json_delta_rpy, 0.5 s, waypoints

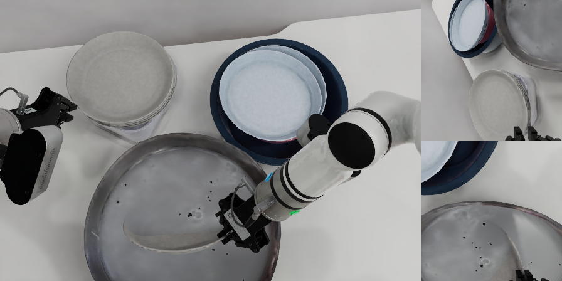R 286 13 147, -13 44 -89, -88 -47 -11, 4. L 500 228 197, 46 -40 -79, -62 49 -61, 12. Camera 167 54 939, 32 -5 -95, -14 -99 0

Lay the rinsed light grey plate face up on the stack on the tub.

{"right": {"position": {"x": 4.7, "y": -1.6, "z": 69.7}, "rotation": {"roll": -1.0, "pitch": -14.6, "yaw": 0.3}, "grip": 0.00}, "left": {"position": {"x": -25.7, "y": -9.5, "z": 27.8}, "rotation": {"roll": -0.6, "pitch": -1.9, "yaw": -0.2}, "grip": 0.31}}
